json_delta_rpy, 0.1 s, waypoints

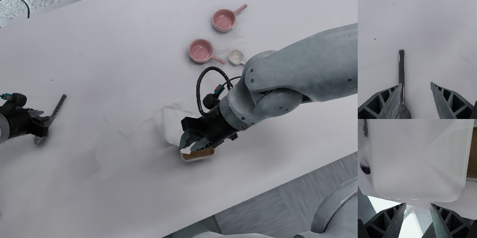R 234 -75 171, -7 64 -76, -32 -74 -59, 28. L 474 232 77, 30 -41 -86, -72 -69 7, 37. Camera 127 -11 821, 26 -11 -96, -39 -92 0

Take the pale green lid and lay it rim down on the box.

{"right": {"position": {"x": -14.4, "y": -12.4, "z": -36.6}, "rotation": {"roll": -17.0, "pitch": -2.1, "yaw": 2.9}, "grip": 0.00}, "left": {"position": {"x": 10.3, "y": 18.9, "z": -19.7}, "rotation": {"roll": 5.8, "pitch": -0.1, "yaw": 2.0}, "grip": 0.46}}
